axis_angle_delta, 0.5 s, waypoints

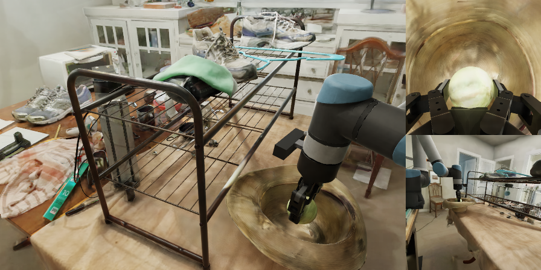R 339 31 98, 10 -1 -99, -18 -98 -1, 60. Camera 279 522 553, 47 -73 -50, -85 -52 -3

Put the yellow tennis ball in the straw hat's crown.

position: 0.0 0.0 -1.8; rotation: 0.35 0.88 0.31 0.2; gripper: 2.0
